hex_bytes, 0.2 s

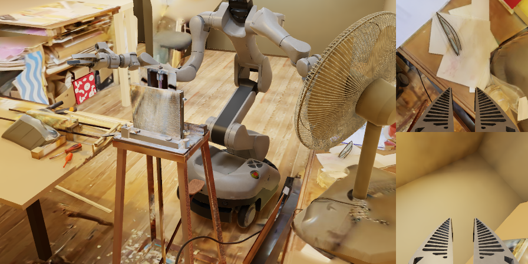R -585 499 1712, -71 -21 -68, -63 62 46, 48. L 499 740 1323, 23 97 -11, 35 -19 -92, 51. Base. Camera 825, 0 46 89, 100 0 0

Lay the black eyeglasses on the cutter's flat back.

800800800800800800975AB87BC8E58BD8A661292F800800800
